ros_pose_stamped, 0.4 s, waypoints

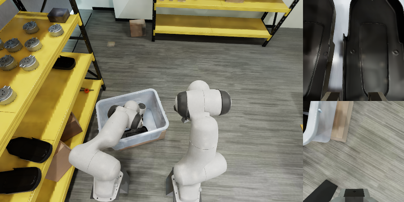R 422 -321 434, 0 0 -100, 51 -86 0, 0. L 551 140 88, -2 20 -98, 93 36 6, 30. Camera -164 -13 1559, 55 1 -84, 5 -100 2
right_pose: {position: {x: 0.4224, y: -0.3206, z: 0.4344}, orientation: {x: -0.965, y: -0.264, z: 0.001, w: 0.001}}
right_gripper: {position: 0.0000}
left_pose: {position: {x: 0.5515, y: 0.1397, z: 0.0876}, orientation: {x: -0.559, y: -0.823, z: -0.079, w: 0.066}}
left_gripper: {position: 0.0304}

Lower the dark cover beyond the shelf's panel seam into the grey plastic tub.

right_pose: {position: {x: 0.4224, y: -0.3205, z: 0.4346}, orientation: {x: -0.965, y: -0.263, z: 0.001, w: 0.000}}
right_gripper: {position: 0.0004}
left_pose: {position: {x: 0.5424, y: 0.1416, z: 0.2576}, orientation: {x: -0.558, y: -0.822, z: -0.082, w: 0.074}}
left_gripper: {position: 0.0303}
